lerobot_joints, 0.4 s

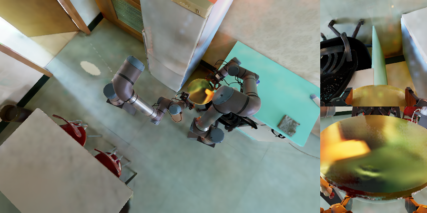R joints 85 -69 104 -82 -73 19, 391 -271 98, -61 34 -71, 49 87 -1, 87. L joints -8 -64 115 -161 -50 -60, 224 -180 97, 61 -34 -72, 49 87 0, 88. Camera -171 -55 1366, 18 8 -98, 39 -92 0
{"right_j1.pos": 85.2, "right_j2.pos": -69.3, "right_j3.pos": 104.3, "right_j4.pos": -82.4, "right_j5.pos": -72.7, "right_j6.pos": 18.7, "right_grip.pos": 100, "left_j1.pos": -7.6, "left_j2.pos": -63.7, "left_j3.pos": 115.3, "left_j4.pos": -160.9, "left_j5.pos": -49.7, "left_j6.pos": -60.3, "left_grip.pos": 100}

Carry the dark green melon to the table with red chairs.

{"right_j1.pos": 87.2, "right_j2.pos": -71.9, "right_j3.pos": 108.2, "right_j4.pos": -83.6, "right_j5.pos": -71.4, "right_j6.pos": 19.4, "right_grip.pos": 100, "left_j1.pos": -10.7, "left_j2.pos": -66.3, "left_j3.pos": 118.4, "left_j4.pos": -158.7, "left_j5.pos": -48.4, "left_j6.pos": -64.8, "left_grip.pos": 100}
